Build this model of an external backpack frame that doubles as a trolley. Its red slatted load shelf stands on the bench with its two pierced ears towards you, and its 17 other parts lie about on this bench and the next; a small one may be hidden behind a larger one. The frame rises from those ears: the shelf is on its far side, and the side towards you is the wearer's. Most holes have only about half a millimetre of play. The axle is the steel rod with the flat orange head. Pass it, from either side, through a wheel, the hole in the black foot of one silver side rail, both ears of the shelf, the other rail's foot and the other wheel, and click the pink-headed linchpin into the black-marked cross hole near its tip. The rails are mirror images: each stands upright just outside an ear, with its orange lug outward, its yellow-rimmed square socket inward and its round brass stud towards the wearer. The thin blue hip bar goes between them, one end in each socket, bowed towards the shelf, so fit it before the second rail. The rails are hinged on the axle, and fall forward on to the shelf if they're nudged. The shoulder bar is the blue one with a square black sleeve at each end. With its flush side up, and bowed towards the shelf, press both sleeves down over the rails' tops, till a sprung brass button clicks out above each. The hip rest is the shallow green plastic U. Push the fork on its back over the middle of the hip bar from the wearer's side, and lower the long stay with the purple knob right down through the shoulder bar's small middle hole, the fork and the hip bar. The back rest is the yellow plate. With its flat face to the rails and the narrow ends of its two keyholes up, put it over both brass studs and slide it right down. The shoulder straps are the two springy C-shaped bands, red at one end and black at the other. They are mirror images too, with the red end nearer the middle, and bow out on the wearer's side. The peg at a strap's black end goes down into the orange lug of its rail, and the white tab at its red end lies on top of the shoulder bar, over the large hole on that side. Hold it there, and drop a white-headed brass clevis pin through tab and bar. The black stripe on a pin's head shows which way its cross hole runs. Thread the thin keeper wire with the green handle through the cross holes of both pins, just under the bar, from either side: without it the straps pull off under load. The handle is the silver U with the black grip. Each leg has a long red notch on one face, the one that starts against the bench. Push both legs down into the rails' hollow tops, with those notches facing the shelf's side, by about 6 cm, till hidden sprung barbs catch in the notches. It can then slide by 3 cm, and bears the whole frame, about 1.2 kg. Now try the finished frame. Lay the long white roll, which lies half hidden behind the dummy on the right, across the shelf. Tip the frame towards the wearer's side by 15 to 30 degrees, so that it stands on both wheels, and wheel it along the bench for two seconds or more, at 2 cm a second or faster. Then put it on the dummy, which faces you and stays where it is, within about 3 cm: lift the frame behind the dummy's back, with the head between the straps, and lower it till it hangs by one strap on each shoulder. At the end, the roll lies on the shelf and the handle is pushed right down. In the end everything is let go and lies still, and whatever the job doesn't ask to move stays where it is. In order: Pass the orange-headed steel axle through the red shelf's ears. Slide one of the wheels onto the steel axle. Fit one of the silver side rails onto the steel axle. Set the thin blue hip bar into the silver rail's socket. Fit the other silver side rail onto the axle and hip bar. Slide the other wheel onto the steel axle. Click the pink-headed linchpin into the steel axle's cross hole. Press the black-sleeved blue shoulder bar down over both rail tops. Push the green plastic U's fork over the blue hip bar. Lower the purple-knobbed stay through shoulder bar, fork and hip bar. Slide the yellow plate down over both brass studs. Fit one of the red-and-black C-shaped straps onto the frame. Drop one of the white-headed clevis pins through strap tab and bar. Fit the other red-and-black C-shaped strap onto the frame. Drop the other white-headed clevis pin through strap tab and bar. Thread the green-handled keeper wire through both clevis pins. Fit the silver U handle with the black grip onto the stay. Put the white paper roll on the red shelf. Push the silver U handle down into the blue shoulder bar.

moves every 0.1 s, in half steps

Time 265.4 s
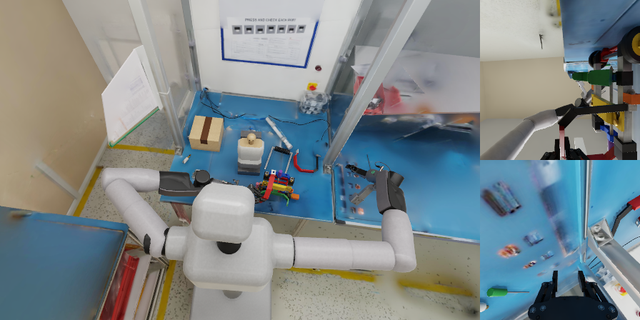C558 R637782412485574565415456531033e619709299 L526750359597511479521499598007e388715358

R657544467480518439500e493420542
R657508462483518443500e488428535
R633490460487514452500e487442527
R608480465491510461500e490454519
R566482474494506477500e492472511
